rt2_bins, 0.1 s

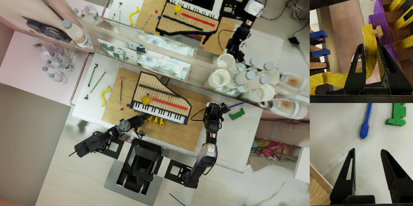R 486 -330 88, 44 -47 -76, -60 -79 14, 34. L 325 64 166, 71 -69 -14, 1 21 -98, 16. Camera 329 46 1296, 6 2 -100, 36 -93 0

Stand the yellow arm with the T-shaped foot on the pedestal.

0 129 127 126 129 127 125 169 128 128 128 128 128 128 253
